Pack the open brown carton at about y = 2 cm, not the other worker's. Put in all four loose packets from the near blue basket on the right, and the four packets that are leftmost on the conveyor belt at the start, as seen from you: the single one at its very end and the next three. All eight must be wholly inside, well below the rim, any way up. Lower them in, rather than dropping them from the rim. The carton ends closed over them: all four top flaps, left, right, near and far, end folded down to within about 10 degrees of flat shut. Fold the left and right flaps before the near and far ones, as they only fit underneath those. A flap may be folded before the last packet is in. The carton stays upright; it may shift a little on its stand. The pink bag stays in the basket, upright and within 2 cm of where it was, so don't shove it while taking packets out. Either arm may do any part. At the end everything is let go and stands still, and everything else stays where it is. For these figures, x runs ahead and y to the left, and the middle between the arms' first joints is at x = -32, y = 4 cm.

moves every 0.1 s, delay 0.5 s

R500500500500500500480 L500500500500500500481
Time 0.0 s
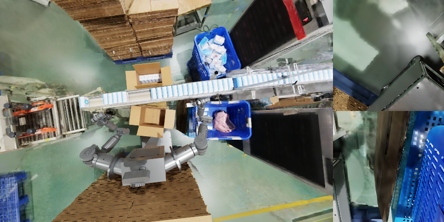C587 R575807281498600501599502511096e606793240 L312823233498600493571507570096e354804201

R500500500500500500481 L500500500500500500481
R500500500500500500494 L500500500500500500494
hold
hold
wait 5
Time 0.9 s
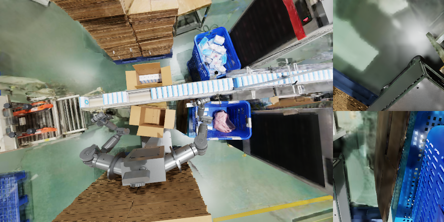C587 R575807281498600501599502511077e606793240 L312823233498600493571507570078e355804202

hold
L499498500e501499501
L498493500500501503500e504497503
L496487499500502507500e509495505
L495481498499502509500e512492508
L494475496499502510500e514489510
L494470494499502511500e516488511
L496467492498502512500e517487511
L498466489497502511500e518486510
L501467487496501510500e517486510
L502469487496500509500e514487509
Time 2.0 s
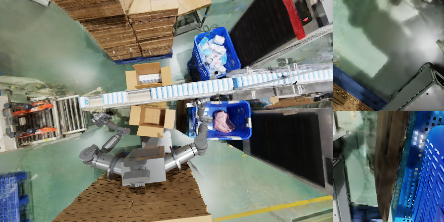C587 R575807281498600501599502511077e606793240 L309815232484598492571517568078e359801205

L503473487497500507500e512489508
L503480490498500505500e509491506
L502489494e505494504
L501496498e502498502
hold
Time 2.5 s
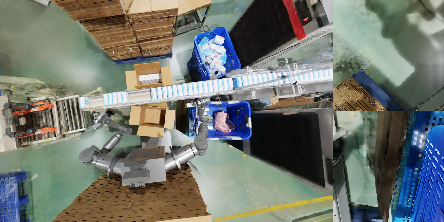C587 R575807281498600501599502511077e606793240 L307796225463592486566537565078e368794209

hold
hold
hold
L499499502e498500501
L496497509500502501500e495499505
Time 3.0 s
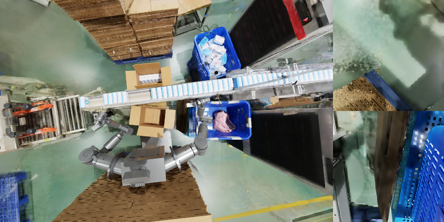C587 R575807281498600501599502511077e606793240 L308791222459590485565540565078e370791212

L492493519502505502500e492497509
L489489528503506503500e488495513
L486486536504507503500e483493517
L484482542504509503500e479491521
L482478546504510504500e476489523
L480475550504511505500e473487524
L479473552503512505500e469485525
L478472552502512505500e466482525
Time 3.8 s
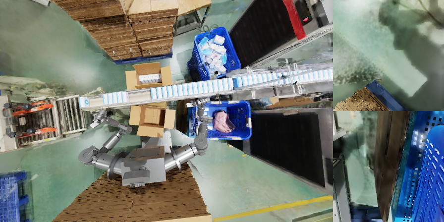C587 R575807281498600501599502511077e606793240 L304786234455589493569540560078e365789218

L478471552501511504500e464479525
L477471549500511503500e461476524
L475472546499511503500e460474522
L473474542497510502500e459473519
L472478537496509500500e457471517
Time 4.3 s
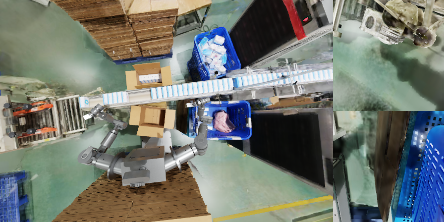C587 R575807281498600501599502511077e606793240 L293772263448585509578544544078e349781230

L470481531496507499500e456471513
L468485524495506497500e456470510
L467489518494504495500e457470506
L468493512494503494500e458471503
L468496506494502493500e460473499
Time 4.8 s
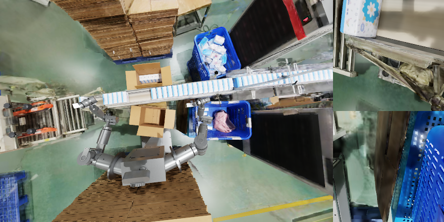C587 R575807281498600501599502511077e606793240 L280759288448584517585548524078e327767241

L468499501494501491500e462473497
L470501496494500489500e463475494
L472503492495499489500e466478492
L475504490496498489500e469481491
L478505488497498489500e472483490
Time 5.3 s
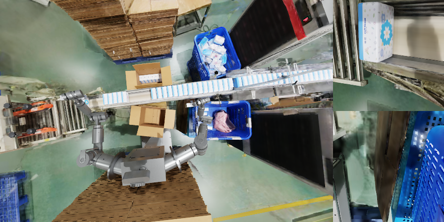C587 R575807281498600501599502511077e606793240 L263754298458590512591541511078e304752245

L481505487498498489500e475486489
L485505488498497490500e479488490
L488504489498497492500e483489491
L491503491499498493500e486492493
L493502493500498495500e490495494
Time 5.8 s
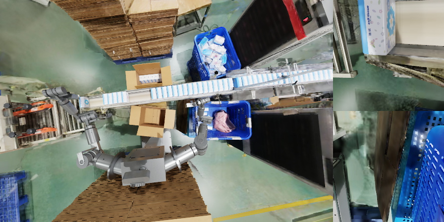C587 R575807281498600501599502511077e606793240 L249756294479598502597521508078e287740241

L496501496500499497500e495497497
Le498498499
hold
hold
hold
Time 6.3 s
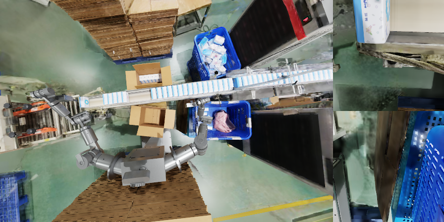C587 R575807281498600501599502511077e606793240 L244759289494600499599506512078e278735237

hold
L499501502e499499499
L496505506500502501500e496498497
L493511509500503501500e492498494
L491517511500504501500e488497491
L489522510500504501500e486496489
L487528508499502500500e485496488
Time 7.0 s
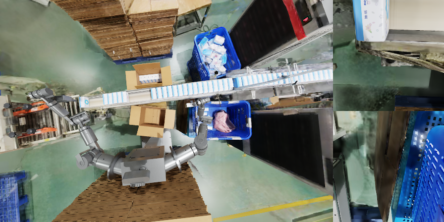C587 R575807281498600501599502511077e606793240 L243759289495600499599505512078e276734235

L486532505499500498500e486495488
L485534501499498497500e486496488
L485533498499497497500e488497488
L485528496500497498500e490499490
L488522496500497498500e492501492
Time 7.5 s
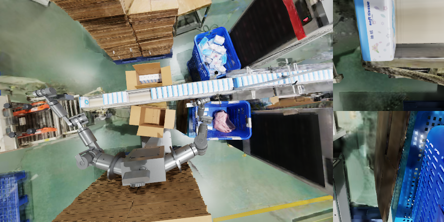C587 R575807281498600501599502511077e606793240 L239770295495600500600505505078e270733231

L493514497e496500496
L497504498e498501497
hold
hold
hold
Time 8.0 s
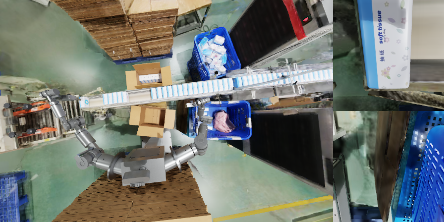C587 R575807281498600501599502511077e606793240 L232786295500600500600500509078e265731226

hold
L501506499
L501512498500499500500
L501514497
L501513497
L501513497
L502514497
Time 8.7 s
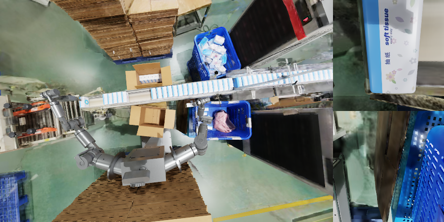C587 R575807281498600501599502511077e606793240 L231788295500600500600500510078e264731225

L502514497
L501508499
L500508500
L500512500
L500514499
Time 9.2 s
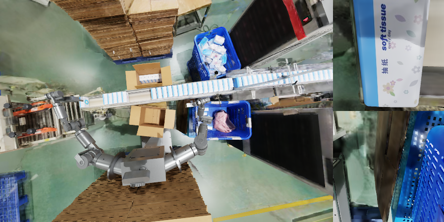C587 R575807281498600501599502511077e606793240 L232795294500600500599500511078e262736222

L500514499
L500513500
L500507500500499500470
L500501500500499500470
L500500500500500500490
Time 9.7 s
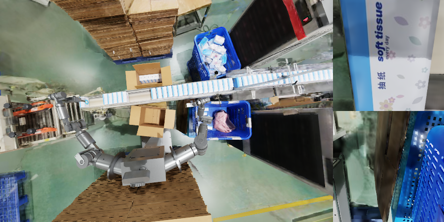C587 R575807281498600501599502511077e606793240 L232802293500600500599500511078e261739220

L500500500500500500492
L500500500500500500492
L500500500500500500492
L500494499
L500488499
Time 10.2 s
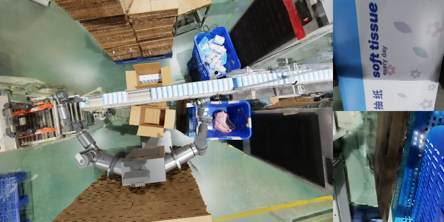C587 R575807281498600501599502511077e606793240 L232805293500600500599500512056e261740220

L500486499
L500486499
L500486499
L500486499
L500487499
L500487499
L500491499
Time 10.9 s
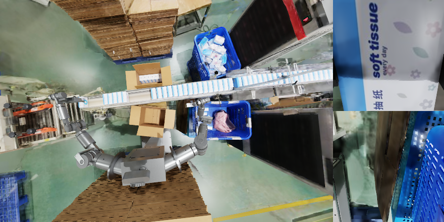C587 R575807281498600501599502511077e606793240 L232799293500600500599500512056e261738220

L500491499
L500487499
L500486499
L500486499
L500487499
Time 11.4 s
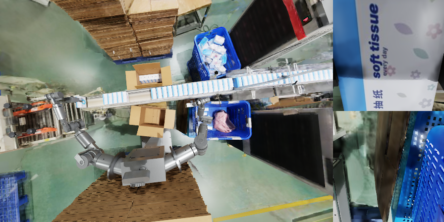C587 R575807281498600501599502511077e606793240 L232793292500600500599500512056e260736220

L500487500
L500486500
L501486499
L501491499
L500497500
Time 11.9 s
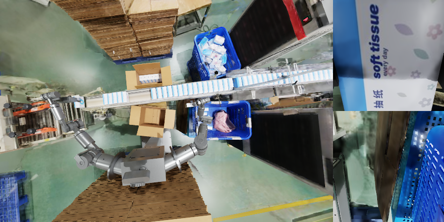C587 R575807281498600501599502511077e606793240 L232786291500600500599500512056e260733220

hold
hold
hold
L507498505500502500490e502500502
L528495519501507500490e510498511
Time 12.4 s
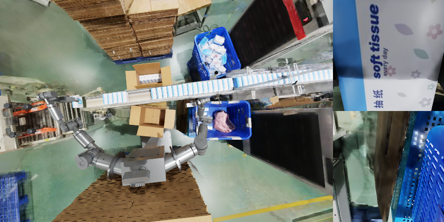C587 R575807281498600501599502511077e606793240 L232780291500600500599500512056e261731222

L557491535502514500490e520498521
L586488544502520499490e531496530
L613485546501525499490e543494537
L636484541501529499490e554494540
L655486529501533499490e562495539
L667488510500536498490e570495536
L672489487499537498490e577496530
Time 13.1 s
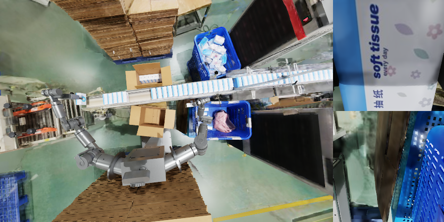C587 R575807281498600501599502511077e606793240 L256777304501600502600499491055e271730230

L669491464499538499490e581497523
L659493443499538500490e582498515
L642495427498537500490e582498507
L621497417497535501490e577498500
L599498414498531501490e570498494
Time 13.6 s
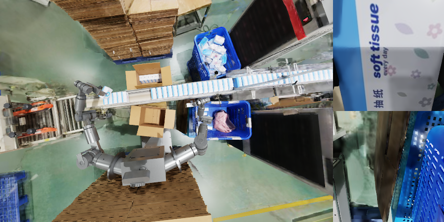C587 R575807281498600501599502511077e606793240 L342769313505600500574496433055e304727248

L577498419498527501490e559500491
L556499430498522501490e549500489
L537500447499516501490e535500491
L520500469500510501490e520500494
L507500489500504500490e507500498
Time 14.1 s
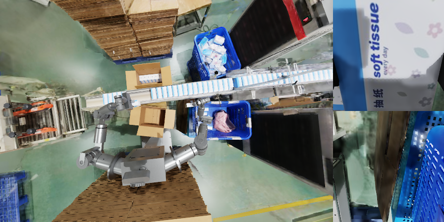C587 R575807281498600501599502511077e606793240 L415766273503600493515493401055e344725252

hold
hold
hold
hold
L502505500e500502500
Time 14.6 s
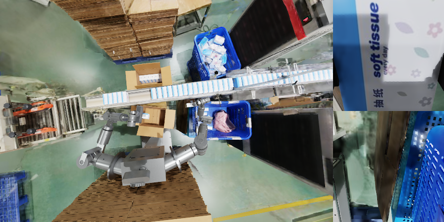C587 R575807281498600501599502511077e606793240 L433766249499600491489491401055e363725248

L506518502500498500490e499506500
L510537503500497500490e498513499
L512554503500497500490e498519498
L511569503500497500490e497524497
L509581502500497501490e497527496
L505590498501498501490e497530495
L499595493e496532494
